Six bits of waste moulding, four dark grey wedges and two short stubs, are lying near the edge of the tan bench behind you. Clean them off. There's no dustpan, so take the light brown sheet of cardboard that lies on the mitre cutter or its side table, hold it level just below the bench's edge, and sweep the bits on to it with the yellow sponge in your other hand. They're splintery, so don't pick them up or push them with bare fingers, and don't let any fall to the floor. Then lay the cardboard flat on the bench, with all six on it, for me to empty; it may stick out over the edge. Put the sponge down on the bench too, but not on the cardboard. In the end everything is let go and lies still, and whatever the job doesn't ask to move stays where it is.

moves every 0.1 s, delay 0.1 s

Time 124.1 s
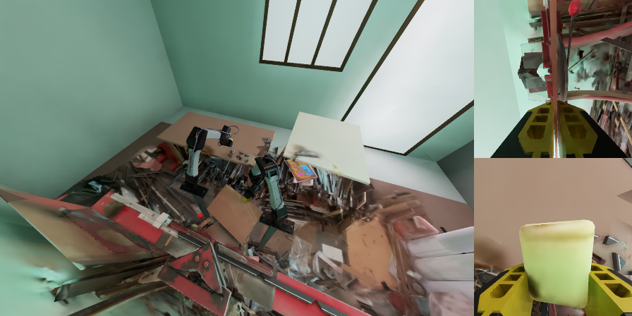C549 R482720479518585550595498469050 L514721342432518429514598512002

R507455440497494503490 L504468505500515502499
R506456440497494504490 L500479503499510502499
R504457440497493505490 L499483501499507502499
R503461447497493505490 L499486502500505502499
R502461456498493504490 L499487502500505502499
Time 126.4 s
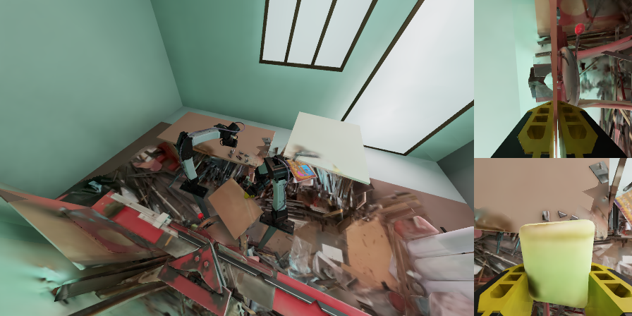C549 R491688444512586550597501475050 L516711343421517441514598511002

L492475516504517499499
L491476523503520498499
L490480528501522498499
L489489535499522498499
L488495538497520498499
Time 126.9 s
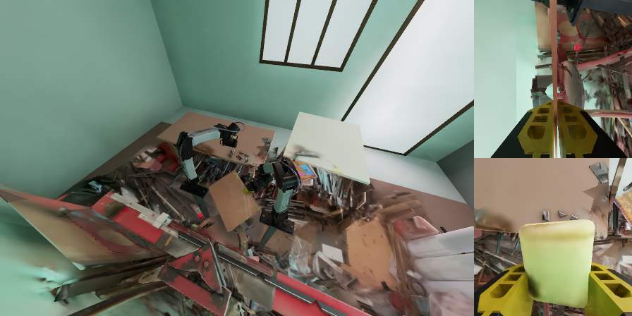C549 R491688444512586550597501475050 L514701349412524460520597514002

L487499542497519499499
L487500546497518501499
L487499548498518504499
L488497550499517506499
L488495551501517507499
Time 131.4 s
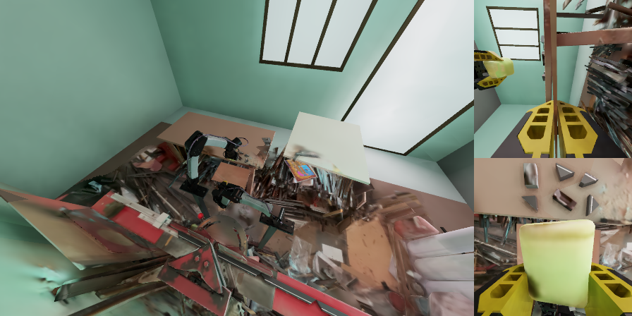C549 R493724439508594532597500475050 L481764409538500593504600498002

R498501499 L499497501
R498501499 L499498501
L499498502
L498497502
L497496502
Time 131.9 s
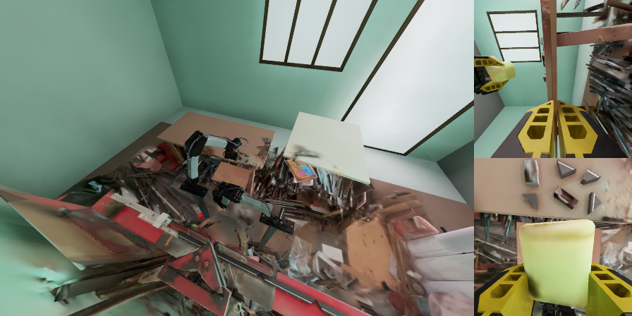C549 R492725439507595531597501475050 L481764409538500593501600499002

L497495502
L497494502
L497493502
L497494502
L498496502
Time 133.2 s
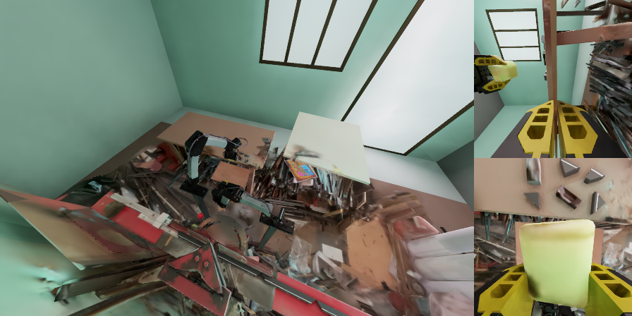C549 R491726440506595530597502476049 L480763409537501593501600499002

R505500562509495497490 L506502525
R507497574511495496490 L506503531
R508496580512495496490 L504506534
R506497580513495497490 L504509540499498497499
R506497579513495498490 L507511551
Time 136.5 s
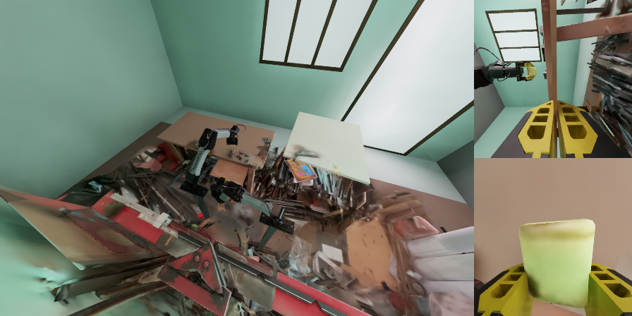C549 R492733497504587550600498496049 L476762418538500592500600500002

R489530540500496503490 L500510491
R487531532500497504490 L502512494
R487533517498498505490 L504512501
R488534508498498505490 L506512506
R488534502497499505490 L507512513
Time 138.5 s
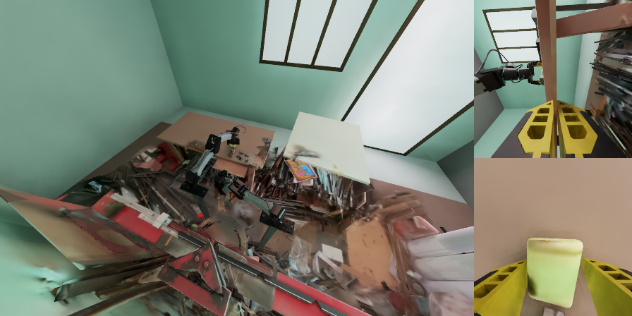C549 R493748516503584554600497499070 L480762439538500592499600500002

R489511496497499503486 L503510498
R490511496497499503486 L503508498
R490511496497499503486 L503504499
R490511497497499503486 L502503499
R490511496497499503486 L501501499
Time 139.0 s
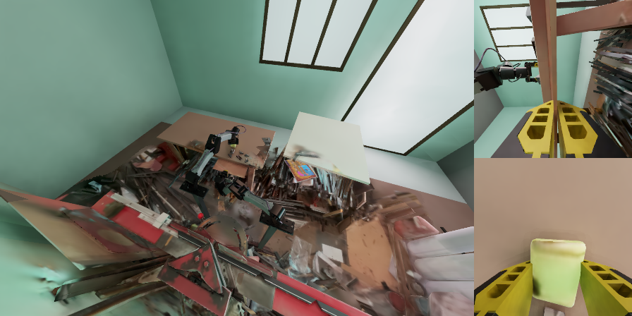C549 R493748516502584554600497499054 L480765439537500593499600500002

R491510496497499503493
R493509496497499503493 L501502499
R494508497498500503493 L501502499
R495507497498500502490
R496507497
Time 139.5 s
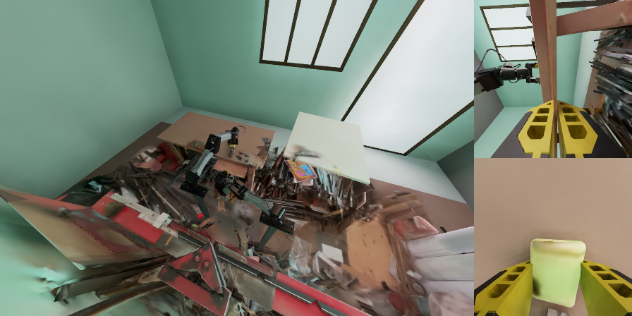C549 R491748516501585553600499500054 L480765439537500593499600500002

R496506497
R497506497
R497506497
R497505497
R497505498
R498505498
R498504498
R498504498
R498504498
R498505498
R498505498
R498504498
R498504498
R498504498
R498504495
R499504493
R499504486
R500504479497500502490
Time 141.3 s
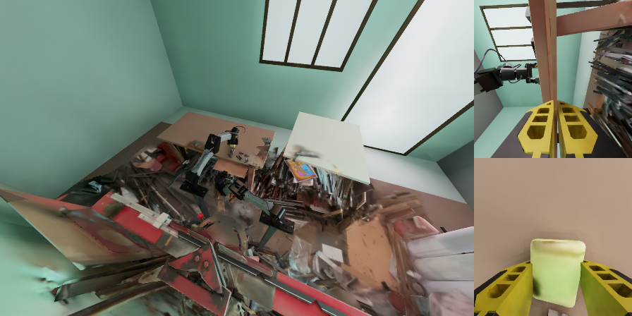C549 R491749516502584554600498500054 L481765438537501593500600500002

R500504468497500503490
R501504459495500504490
R500504451494501504490
R502503448494502503490
R504503446494503501490
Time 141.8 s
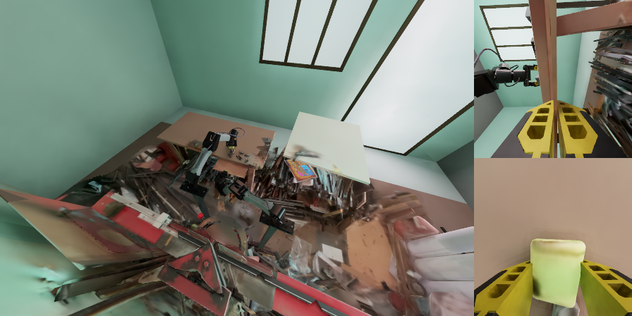C549 R487748508498582557600500503054 L481765438537501593500600500002

R505503446494503500490
R507503449494503499490
R508502451494504499490
R509502454494504499490
R509501455494504498490
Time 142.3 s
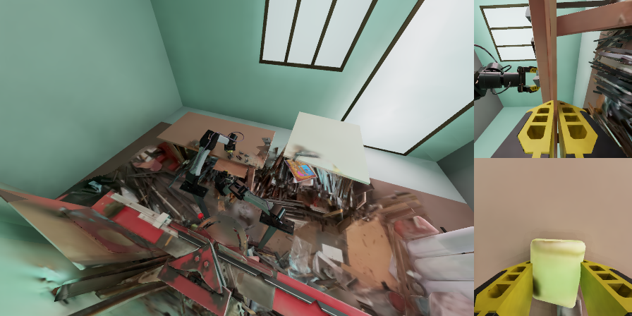C549 R484748494495582557600502505053 L481765438537501593500600500002

R509501455494504498490
R509501455493504498490
R509500455493505498490
R509500456493505498490
R509496457494505498490
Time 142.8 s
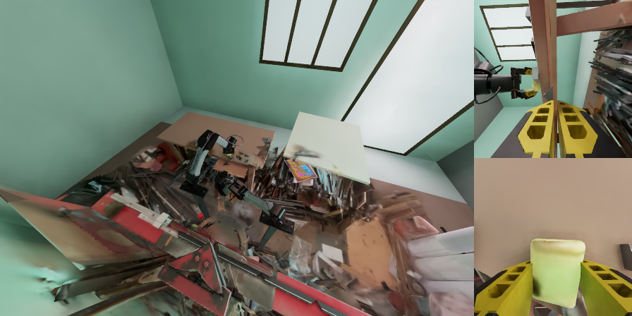C549 R481748483495582557600503505053 L481765438537501593500600500002

R509492459494504498490
R512481464495504498490
R515470470495505497490
R528462481496507496490 L501499499
R541455493499510494490 L502499498
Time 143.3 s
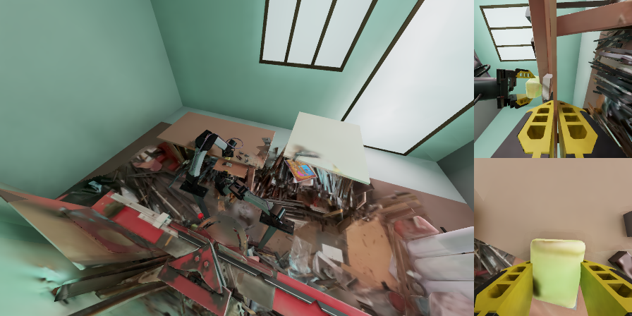C549 R479747470492586550600508502053 L481766438537501593500600499002

R565456509502514492490 L504498495
R585457521505518489490 L504492495
R599464529507522489490 L505486494503500503499
R600476526505524490490 L504476495505500505499
R595482523504524492490 L502467496506500507499
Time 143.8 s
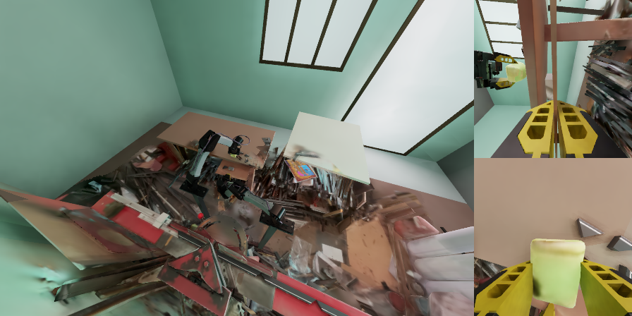C549 R498742475501587550599507486053 L487775433537504593508599493002

R592480522504523492490 L500459498508501509499
R583478523504521491490 L498455499509501510499
R577479523505519491490 L498457498509501511499
R562486519504516492490 L499462497508501509499
R553490517503513493490 L498466496507501509499
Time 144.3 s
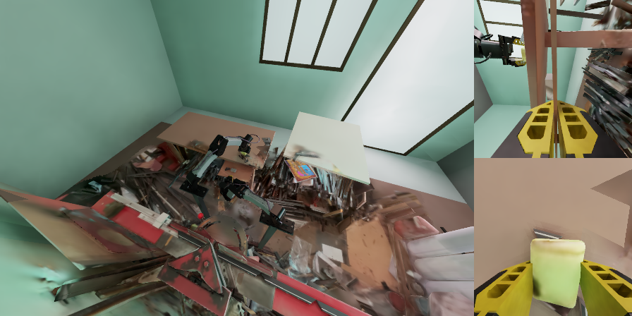C549 R523746486513586549594505465053 L492773429537503593509599493002

R542493509502511493490 L495467499507501509499
R537496505502509492490 L493467501507501508499
R526501494500506494490 L489466504507501509499
R522504489499504494490 L488466505507501509499
R516504479498500494490 L488468505506501508499
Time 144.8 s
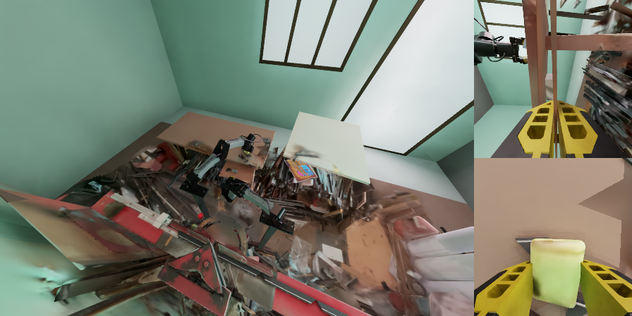C549 R530748492517585551591506460053 L495773427536503593509599493002

R511504472498497495490 L488468505506501508499
R507503463497494495490 L488469505506501508499
R502503454494492497490 L489472505506501508499
R499503448493493499490 L492481504505500506499
R499503446492495500490 L497493502502500503499
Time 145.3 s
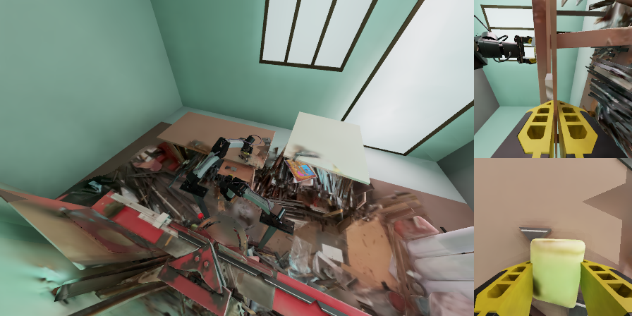C549 R527748487514582556596503471053 L491764428537500593502600499002

R499503447492498499490 L501502500
R499502449492500499490 L501504500
R499502450493502499490 L501504500
R500501452493503499490 L501504500
R500501452493504499490 L501504500
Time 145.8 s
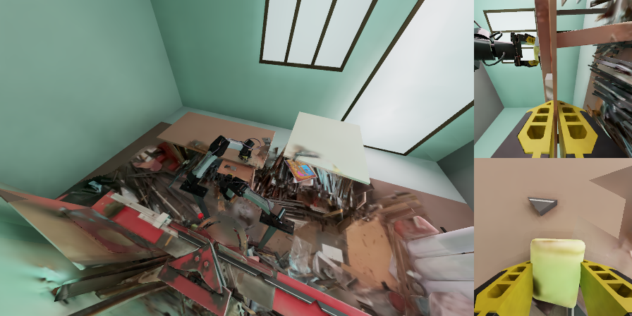C549 R523749476511582556597503477053 L491764428537500593500600500002

R500501452493504500490 L501504500
R500499452493504500490 L501504500
R500498453493505500490 L501504500
R501489456493505499490 L501503500
R502480459493505499490 L501503500
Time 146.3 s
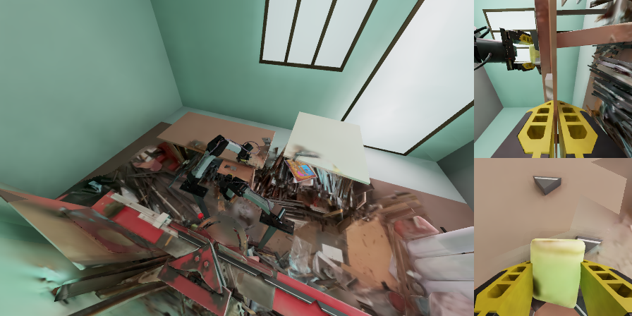C549 R519748466510582556597504477053 L491764428537500593501600499002

R499466461493503498490 L501502500
R497453463495502497490 L501502500
R490444460496500495490 L501502500
R486437460499497492490 L501502500
R487435463503495489490 L501502499
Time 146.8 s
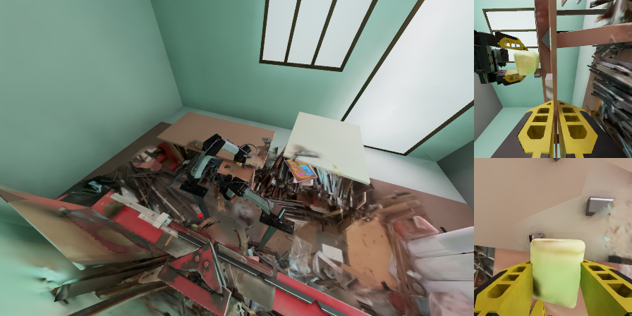C549 R508745451502588547596511476053 L491764428537501593501600499002

R490436467505494487490
R498445477506495487490
R504455485506495488490
R512463494506497488490
R517468498506498489490
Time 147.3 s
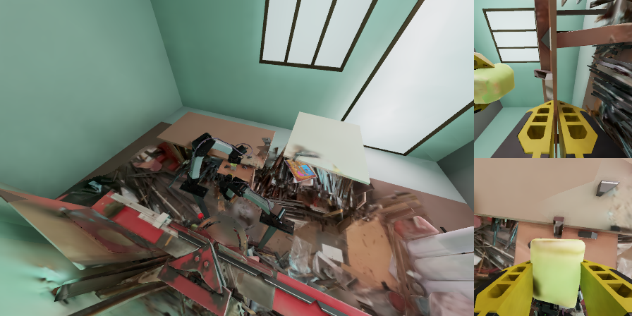C549 R496734439499589546598511482053 L491764428537501593501600499002

R520469501506500488490
R523468503506500488490
R523467503506501488490
R524467504507501487490
R523469504506501488490
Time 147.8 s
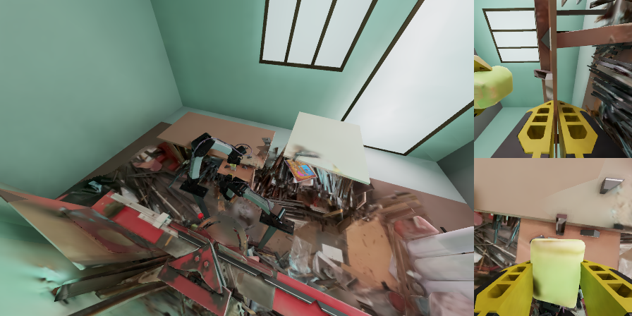C549 R496733438499588547598510483053 L491764428537501593502600499002

R519476505505500490490
R513486505503500494490
R507494503501500497490
R503498501
hold
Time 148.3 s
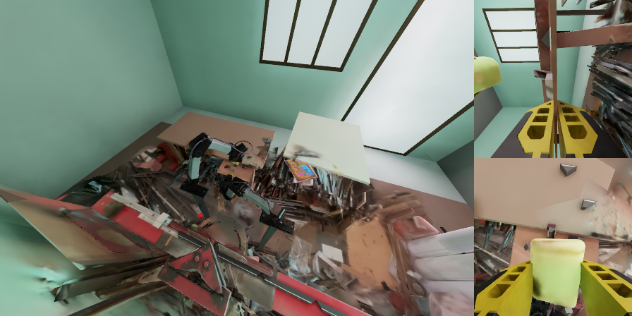C549 R501726439507586551599502483053 L491765428537501593502600499002

hold
hold
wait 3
R502501505501500500490 L499501499
R504501510502501500490 L499501498
R509502525504502499490 L498500495
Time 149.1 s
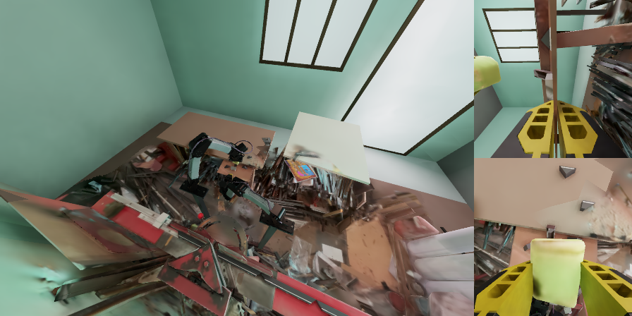C549 R502725440508585552599501483053 L491765428537501593502600499002

R513504538507503499490 L497501491
R517508554509503500490 L495501488
R518511562510503500490 L493499487
R521510566512504500490 L493498489
R522508568513505500490 L496497492
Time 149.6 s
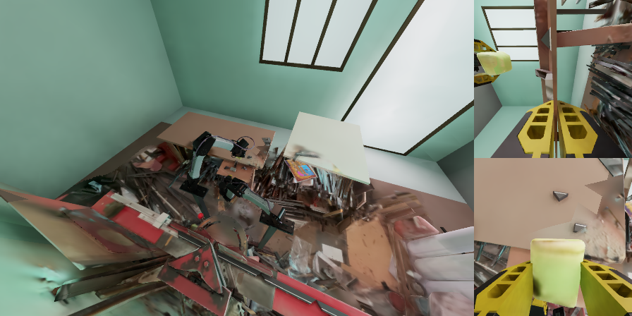C549 R509724456513580559598498481053 L490765425536501593502600498002

R523506568514505500490 L498497495
R523506569514505499490 L499497497
R522507568514505499490 L499496497
R521508568514505500490 L499496498
R521510566513506500490 L498497498
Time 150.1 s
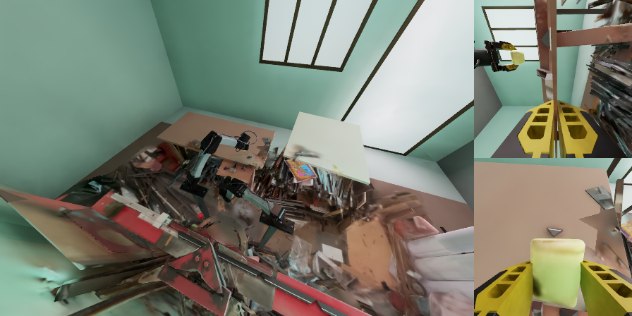C549 R519724482518569570597498477053 L490766424536501593502600498002

R521512563512506500490 L498496498
R520516557511506499490 L497496499
R519520551510506499490 L498496500
R516525544509506499490 L499496501
R515528539509506499490 L499497502
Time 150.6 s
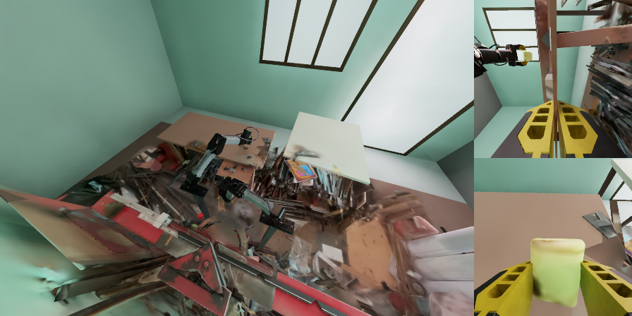C549 R528725505524556579596499472053 L490766423537501593502600498002

R513530534508506499490 L499497502
R511530531508505499490 L499497502
R507531524506504500490 L499497502
R504532518504503500490 L499497502
R500534511502503501490 L499497502
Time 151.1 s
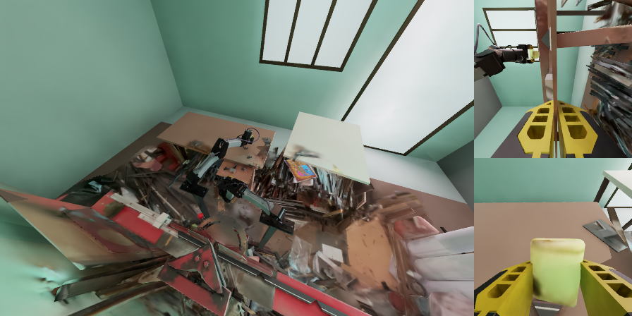C549 R534733517529547583595499468053 L490766423537501593502600498002

R498535507 L499497502
R496536504 L499497501
R496536504 L499497502
R496535505 L499497501
R495534505 L499497501
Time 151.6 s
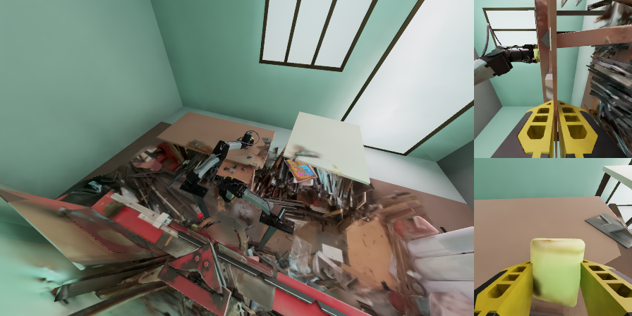C549 R534740517530547583594500466053 L490766423537501593502600498002

R495529504 L499497501
R494524502 L499497501
R492519499498501501490 L499497501
R489520495496502502490 L498497501
R485520489492502504490 L499497501
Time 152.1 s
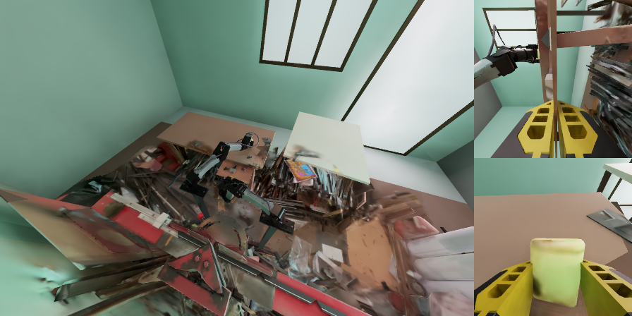C549 R534744517530547583594500466053 L490766423537501593502600498002

R482516485489503505490 L499498501
R480516481486503507490 L499498501
R479516480485503507490
R479516479485503507490
R479516478484503507490
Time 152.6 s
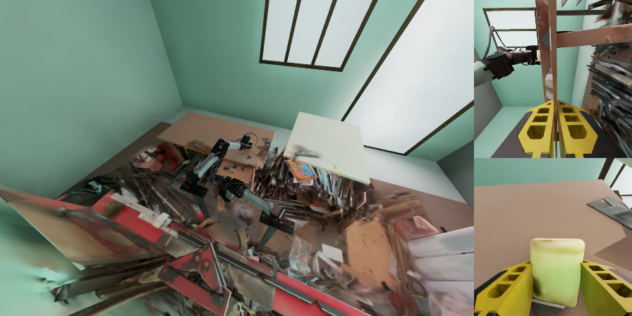C549 R530745512530556577593501463053 L490765423537501593502600499002

R478515478485503506490
R477515477485503506490
R476515476485503506490
R476514476485503506490
R475513475486503506490
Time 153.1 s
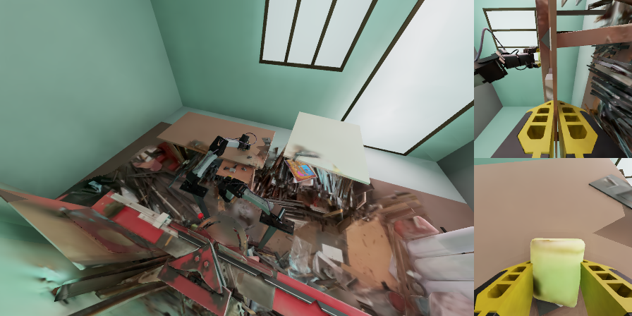C549 R525746504529568568592501460053 L490765423537501593502600499002

R475513475486502506490
R475512474486502506490
R475512475486502506490
R474511474487502506490
R473510473488502506490
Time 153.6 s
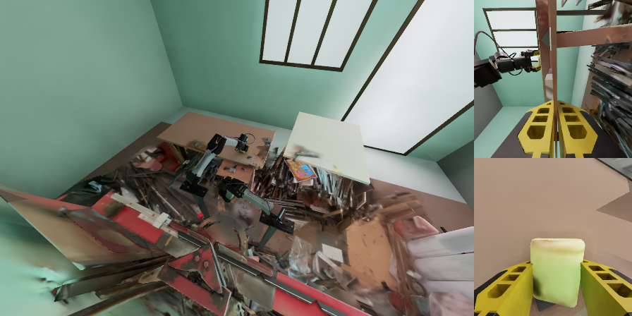C549 R519747496526578557591501458053 L490765423537501593502600499002

R472510471489502505490
R472510470490501504490
R471510470492501503490
R472509471493500503490
R473509473494500502490
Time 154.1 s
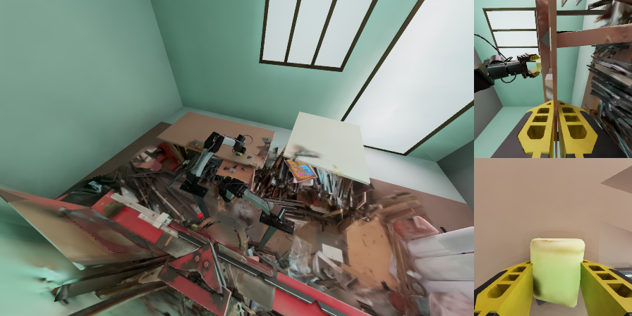C549 R511748486524583550590501456053 L490765423537501593502600499002

R474508474495500502490
R474508475496500501490
R475508475497500501490
R475507475
R476506475
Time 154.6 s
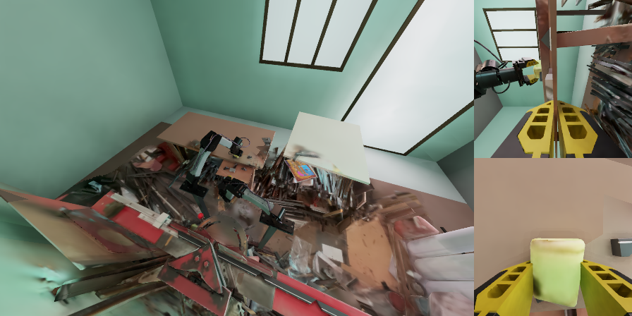C549 R504748477522585548590501456053 L490765423537501593502600499002

R476506475
R477505476
R480498478
R482491481
R486480483
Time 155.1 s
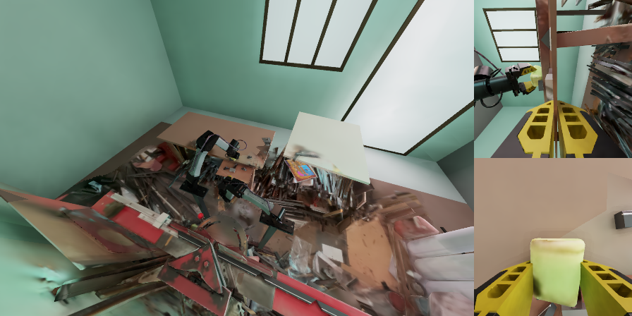C549 R497747468522586547590501456053 L490765423537501593502600499002

R489471484499499499490
R493467476499495499490
R494469468498492500490
R496476454497487502490
R496482444496483503490
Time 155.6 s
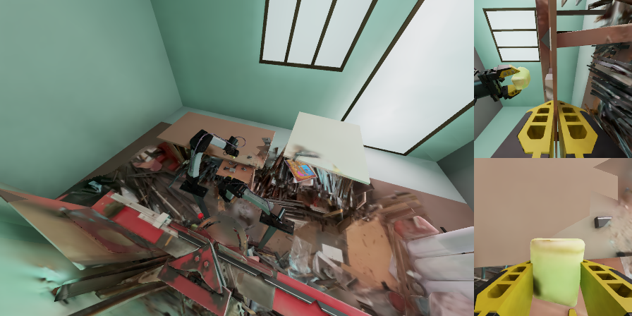C549 R496732462523584550592499460053 L490765423537501593502600499002

R493488445496481504490
R489491450496479504490
R484496465497481504490
R482500475498484504490
R482503487499488504490
